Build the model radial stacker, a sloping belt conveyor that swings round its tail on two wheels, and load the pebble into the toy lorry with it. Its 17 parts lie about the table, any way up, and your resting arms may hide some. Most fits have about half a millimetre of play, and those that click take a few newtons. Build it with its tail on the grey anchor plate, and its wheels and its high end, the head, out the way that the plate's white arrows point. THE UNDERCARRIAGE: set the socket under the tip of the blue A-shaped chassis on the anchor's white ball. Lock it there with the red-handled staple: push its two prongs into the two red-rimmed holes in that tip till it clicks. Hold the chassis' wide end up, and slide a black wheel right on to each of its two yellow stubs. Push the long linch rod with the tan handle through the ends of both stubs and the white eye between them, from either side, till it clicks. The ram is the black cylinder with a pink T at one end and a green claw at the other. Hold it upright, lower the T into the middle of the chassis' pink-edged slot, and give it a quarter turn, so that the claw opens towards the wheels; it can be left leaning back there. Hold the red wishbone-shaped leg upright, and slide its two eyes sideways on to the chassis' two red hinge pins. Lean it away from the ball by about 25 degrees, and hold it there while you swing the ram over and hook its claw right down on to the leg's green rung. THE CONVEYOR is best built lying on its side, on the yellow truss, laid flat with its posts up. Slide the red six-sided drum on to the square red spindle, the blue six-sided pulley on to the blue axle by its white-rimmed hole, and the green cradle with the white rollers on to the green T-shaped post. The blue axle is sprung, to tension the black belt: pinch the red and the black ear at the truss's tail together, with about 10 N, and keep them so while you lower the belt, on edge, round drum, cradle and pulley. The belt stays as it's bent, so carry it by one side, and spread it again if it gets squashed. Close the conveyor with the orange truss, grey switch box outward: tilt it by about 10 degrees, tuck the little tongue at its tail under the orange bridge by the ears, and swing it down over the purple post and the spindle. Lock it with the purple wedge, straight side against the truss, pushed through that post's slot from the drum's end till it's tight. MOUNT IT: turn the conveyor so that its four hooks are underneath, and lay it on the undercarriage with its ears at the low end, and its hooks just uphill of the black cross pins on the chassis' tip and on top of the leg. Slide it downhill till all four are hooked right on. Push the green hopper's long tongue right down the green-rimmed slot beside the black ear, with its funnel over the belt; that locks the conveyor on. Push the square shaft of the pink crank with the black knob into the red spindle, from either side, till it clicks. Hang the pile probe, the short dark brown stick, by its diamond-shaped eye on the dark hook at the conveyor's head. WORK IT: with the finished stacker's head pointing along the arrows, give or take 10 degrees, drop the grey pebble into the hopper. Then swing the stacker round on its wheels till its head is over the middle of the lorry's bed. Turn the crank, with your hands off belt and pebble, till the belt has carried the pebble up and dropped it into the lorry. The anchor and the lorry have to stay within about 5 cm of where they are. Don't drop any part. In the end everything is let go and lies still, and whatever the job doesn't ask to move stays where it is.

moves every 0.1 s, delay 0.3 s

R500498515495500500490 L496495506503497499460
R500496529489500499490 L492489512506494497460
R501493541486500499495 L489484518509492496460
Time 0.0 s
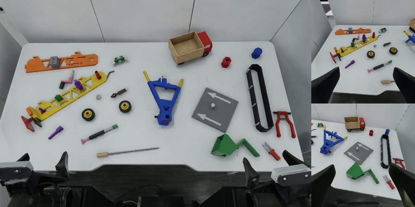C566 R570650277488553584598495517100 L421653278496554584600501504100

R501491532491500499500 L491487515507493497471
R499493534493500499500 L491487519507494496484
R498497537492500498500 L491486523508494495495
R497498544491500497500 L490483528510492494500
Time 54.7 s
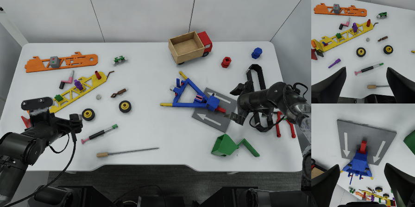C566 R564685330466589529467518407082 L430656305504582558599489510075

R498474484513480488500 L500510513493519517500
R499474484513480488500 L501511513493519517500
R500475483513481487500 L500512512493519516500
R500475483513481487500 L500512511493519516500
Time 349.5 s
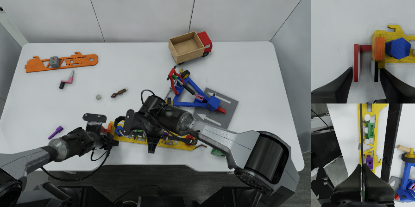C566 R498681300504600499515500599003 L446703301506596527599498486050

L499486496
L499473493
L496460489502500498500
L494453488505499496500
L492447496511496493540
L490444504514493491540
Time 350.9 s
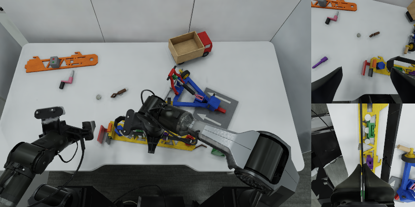C566 R498681300504600499515500599003 L435662303514578561598479505090

L501493497
L502496499
L502496500
L502495500
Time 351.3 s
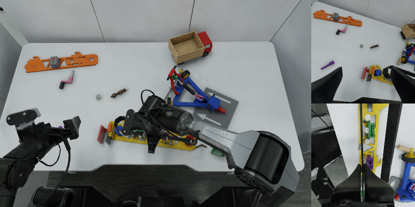C566 R498681300504600499515500599003 L430650300511570570596474511090

L502497500
L501498500
hold
hold
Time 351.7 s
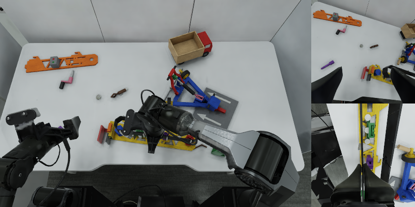C566 R498681300504600499515500599003 L431649300512570570596474511090

hold
hold
L506514503497503502469
L512528507494506503469
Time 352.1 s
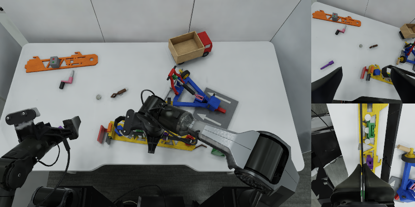C566 R498681300504600499515500599003 L431649300512570570596473510090

L513534508493507504481
L513539505491507505500
L515540501490508506500
L514538499491508505500
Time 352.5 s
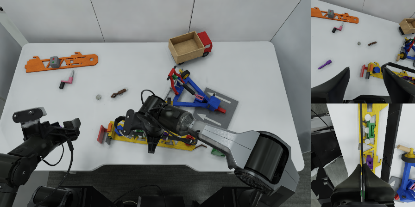C566 R498681300504600499515500599003 L433653301515573566597475506061

L513539497490508506500
L513541495489508507500
L511536494490507506500
L509536493490507507500
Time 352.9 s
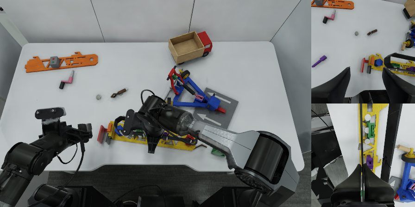C566 R498681300504600499515500599003 L438664301516581556598481499059

L508534493491507507500
L508533493491506507500
L505524495494504505500
L502521497495503504500
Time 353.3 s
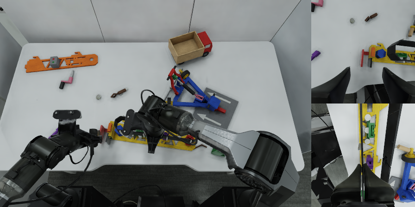C566 R498681300504600499515500599003 L442675299515589544599488492059

L501519498495502504500
L501519498495502504500
L501517498495502504500
L500515499496501504500
